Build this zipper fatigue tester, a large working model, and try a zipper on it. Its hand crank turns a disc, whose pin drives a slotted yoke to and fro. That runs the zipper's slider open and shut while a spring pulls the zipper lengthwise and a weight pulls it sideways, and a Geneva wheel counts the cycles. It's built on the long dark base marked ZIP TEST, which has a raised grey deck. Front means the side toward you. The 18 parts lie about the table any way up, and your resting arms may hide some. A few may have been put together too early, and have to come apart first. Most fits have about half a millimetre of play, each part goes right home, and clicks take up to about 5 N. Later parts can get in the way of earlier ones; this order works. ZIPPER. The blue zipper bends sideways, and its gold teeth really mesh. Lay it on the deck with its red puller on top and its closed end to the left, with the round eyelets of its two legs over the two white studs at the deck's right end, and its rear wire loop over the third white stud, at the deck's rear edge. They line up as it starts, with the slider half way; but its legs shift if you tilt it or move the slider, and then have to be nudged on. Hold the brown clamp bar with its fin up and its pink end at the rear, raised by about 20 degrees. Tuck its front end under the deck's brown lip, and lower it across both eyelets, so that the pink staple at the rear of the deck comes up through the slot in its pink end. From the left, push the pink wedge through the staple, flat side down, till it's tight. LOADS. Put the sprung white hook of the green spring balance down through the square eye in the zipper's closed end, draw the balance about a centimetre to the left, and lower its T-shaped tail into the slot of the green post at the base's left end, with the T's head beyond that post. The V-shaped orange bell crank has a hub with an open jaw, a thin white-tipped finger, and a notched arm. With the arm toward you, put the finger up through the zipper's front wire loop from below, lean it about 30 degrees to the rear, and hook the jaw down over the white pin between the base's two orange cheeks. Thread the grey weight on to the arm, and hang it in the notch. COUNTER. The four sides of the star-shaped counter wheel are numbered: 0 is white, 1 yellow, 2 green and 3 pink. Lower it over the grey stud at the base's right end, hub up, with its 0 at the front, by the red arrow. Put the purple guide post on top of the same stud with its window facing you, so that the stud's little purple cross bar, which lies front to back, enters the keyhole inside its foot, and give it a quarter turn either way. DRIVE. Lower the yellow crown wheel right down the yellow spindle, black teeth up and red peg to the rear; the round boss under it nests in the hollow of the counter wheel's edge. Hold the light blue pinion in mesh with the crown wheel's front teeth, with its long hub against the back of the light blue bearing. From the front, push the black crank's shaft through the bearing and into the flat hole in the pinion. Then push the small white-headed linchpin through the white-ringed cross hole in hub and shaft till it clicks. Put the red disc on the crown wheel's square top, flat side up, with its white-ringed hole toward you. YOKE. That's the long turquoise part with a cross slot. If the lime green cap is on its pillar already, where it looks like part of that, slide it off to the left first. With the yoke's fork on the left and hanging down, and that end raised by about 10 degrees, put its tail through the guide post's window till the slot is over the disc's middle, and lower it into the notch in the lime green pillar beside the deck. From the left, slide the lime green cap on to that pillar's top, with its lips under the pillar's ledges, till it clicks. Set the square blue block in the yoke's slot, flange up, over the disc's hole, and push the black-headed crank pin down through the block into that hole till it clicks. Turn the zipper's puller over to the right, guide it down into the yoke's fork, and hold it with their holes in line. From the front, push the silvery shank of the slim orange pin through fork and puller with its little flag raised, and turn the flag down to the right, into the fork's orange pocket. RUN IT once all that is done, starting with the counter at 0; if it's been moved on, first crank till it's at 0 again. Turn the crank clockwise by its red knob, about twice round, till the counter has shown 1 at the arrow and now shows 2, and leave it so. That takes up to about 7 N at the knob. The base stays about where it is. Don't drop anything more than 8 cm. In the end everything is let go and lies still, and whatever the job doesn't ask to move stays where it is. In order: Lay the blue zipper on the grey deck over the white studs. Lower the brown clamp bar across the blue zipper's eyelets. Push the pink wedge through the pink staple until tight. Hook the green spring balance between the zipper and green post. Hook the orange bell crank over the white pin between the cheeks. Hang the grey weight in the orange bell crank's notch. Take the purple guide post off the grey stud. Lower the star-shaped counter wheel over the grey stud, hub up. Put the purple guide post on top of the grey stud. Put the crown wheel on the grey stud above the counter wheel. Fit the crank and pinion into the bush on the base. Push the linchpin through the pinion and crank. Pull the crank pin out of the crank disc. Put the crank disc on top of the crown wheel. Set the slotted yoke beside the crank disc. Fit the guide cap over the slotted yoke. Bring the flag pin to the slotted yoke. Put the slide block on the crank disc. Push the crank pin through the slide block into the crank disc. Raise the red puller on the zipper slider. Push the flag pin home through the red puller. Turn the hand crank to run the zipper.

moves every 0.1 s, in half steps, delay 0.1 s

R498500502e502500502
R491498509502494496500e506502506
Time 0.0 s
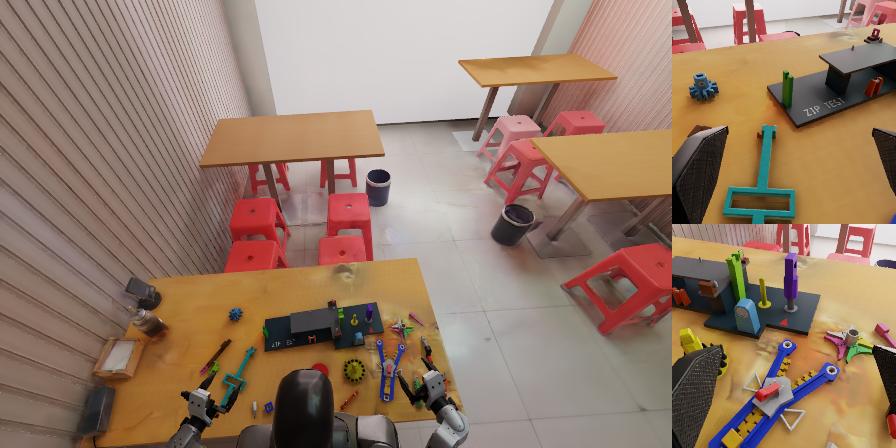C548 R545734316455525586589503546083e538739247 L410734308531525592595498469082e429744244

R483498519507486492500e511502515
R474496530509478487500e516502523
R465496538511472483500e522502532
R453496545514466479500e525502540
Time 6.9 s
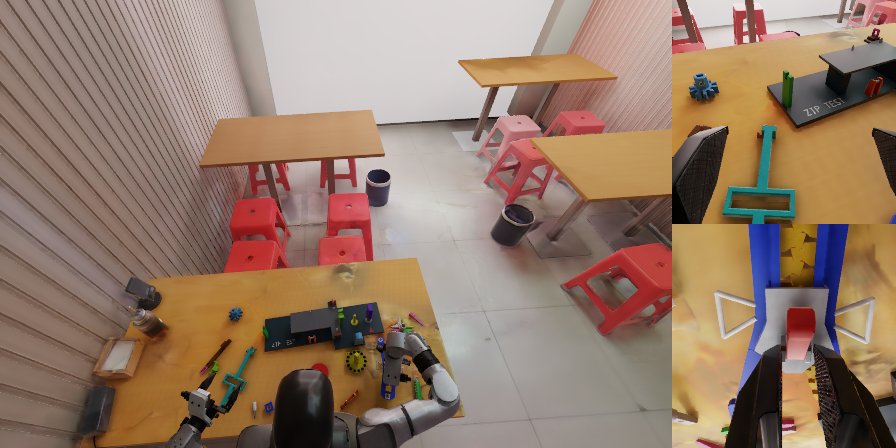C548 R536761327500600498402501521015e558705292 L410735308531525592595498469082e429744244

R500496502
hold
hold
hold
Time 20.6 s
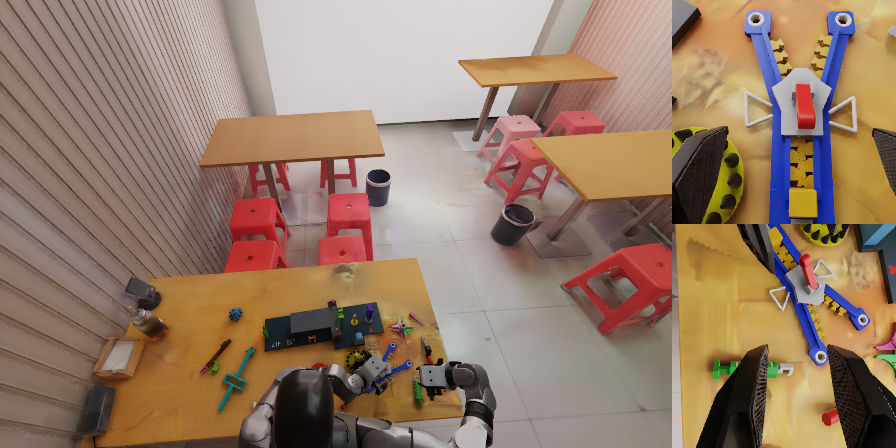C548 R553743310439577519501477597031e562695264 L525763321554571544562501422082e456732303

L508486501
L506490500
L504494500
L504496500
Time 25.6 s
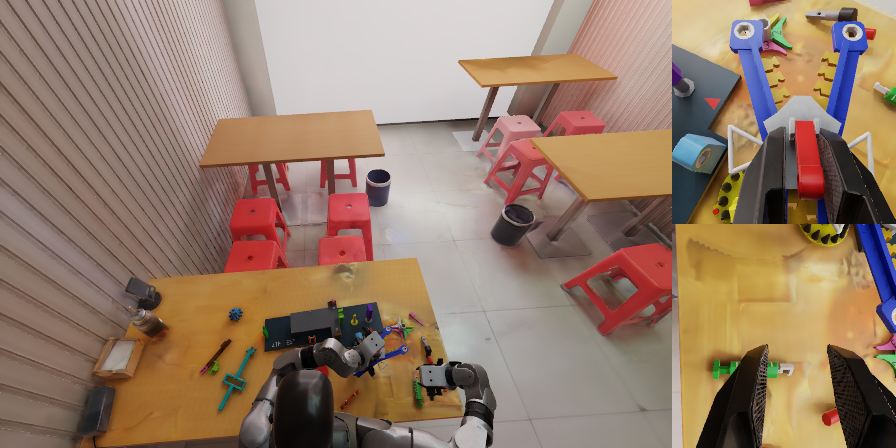C548 R553743310439577519501477597031e562695264 L524741330559570540557500418016e456719311

L448466526500514500490
L454470521500514500490
L461478515500512500490
L464482519500510500490
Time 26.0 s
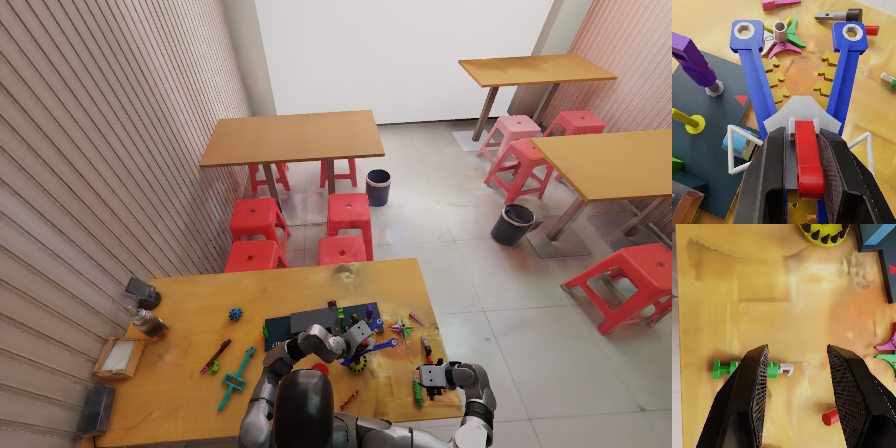C548 R553743310439577519501477597031e562695264 L515735335562571535550499414016e450716313

L466486520502508500490
L466488520502506500490
L471490518502506500490
L473490518e466472503
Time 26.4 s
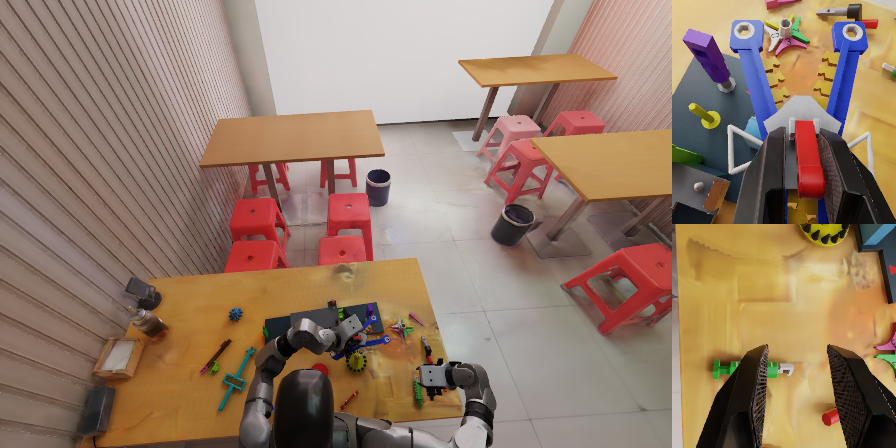C548 R553743310439577519501477597031e562695264 L510733338564570531546498411016e445713314

L473492518502504502490e464468501
L475496516502506502490
L481498511500508500490
L477496518
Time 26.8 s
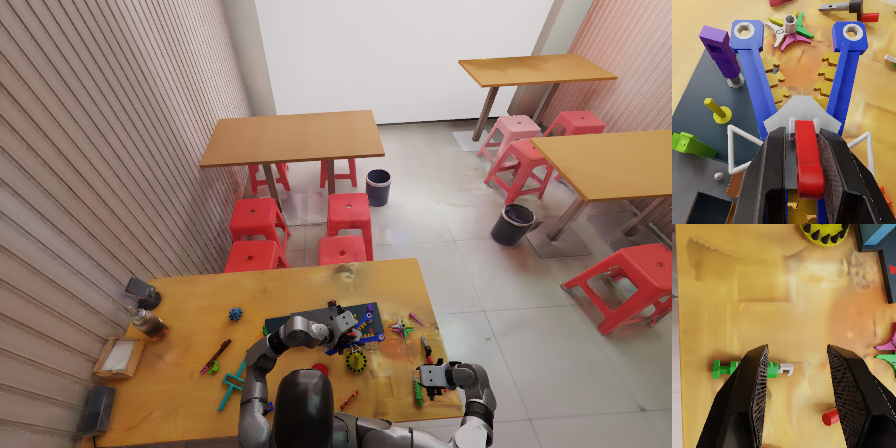C548 R553743310439577519501477597031e562695264 L505732340565571528542498409016e439709314

L477494518502502500490
L477494518502504500490e474474496
L474496520e472474496
L475498518502504500490
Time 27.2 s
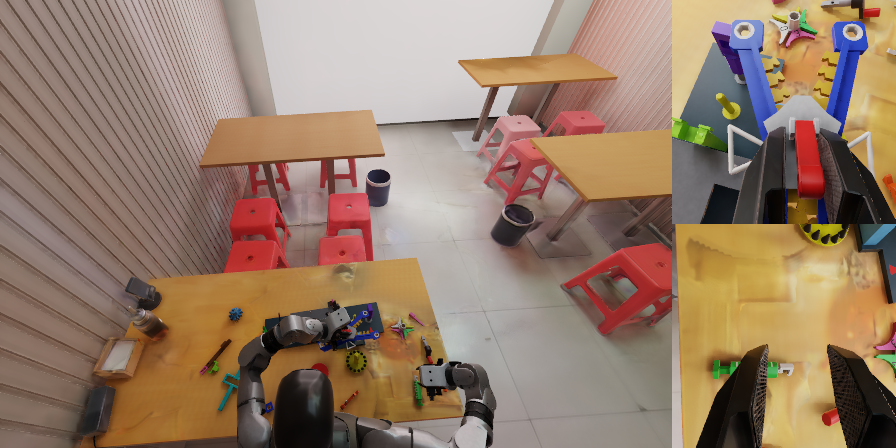C548 R553743310439577519501477597031e562695264 L501731342566570527540498408016e435707313

L479498516
L476496520504504502490
L474496522
L470496526504502500490
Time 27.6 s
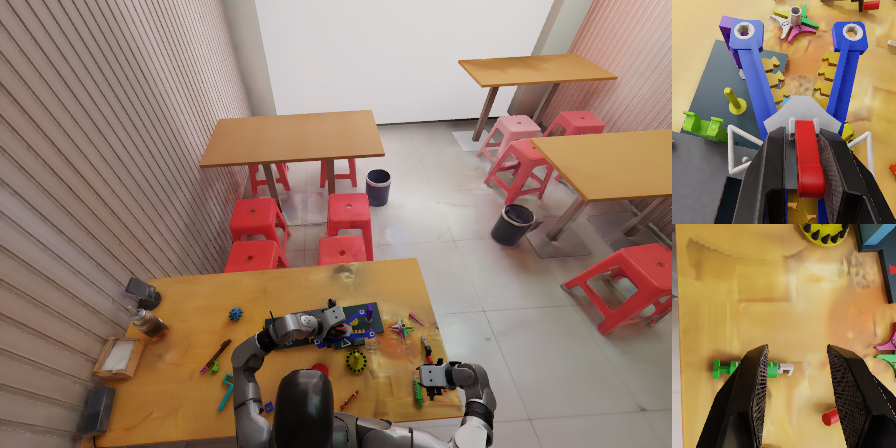C548 R553743310439577519501477597031e562695264 L498731344567571524536497407016e432704312

L468496526502502500490
L468496526504502500490
L468498526504502500490
L466498526502504500490
